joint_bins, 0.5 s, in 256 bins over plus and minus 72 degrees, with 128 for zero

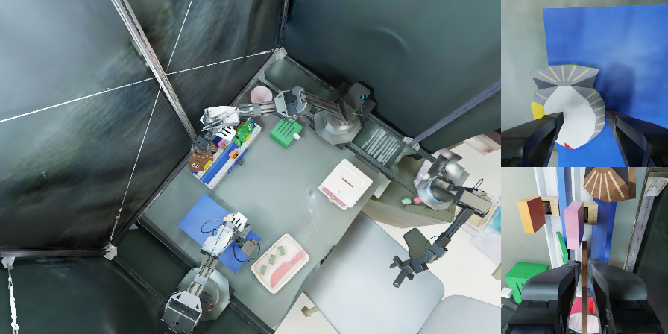R joints -42 40 -48 0 106 -41, 328 -94 164, -11 -14 -98, 99 1 -11, 7. L joints 13 -12 40 -1 57 103, 66 196 105, 1 -8 -100, 0 100 -8, 50. Camera -40 195 1511, 14 -17 -97, -78 -62 -1

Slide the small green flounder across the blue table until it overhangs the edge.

128 128 129 128 127 128 85 128 126 125 128 133 128 215
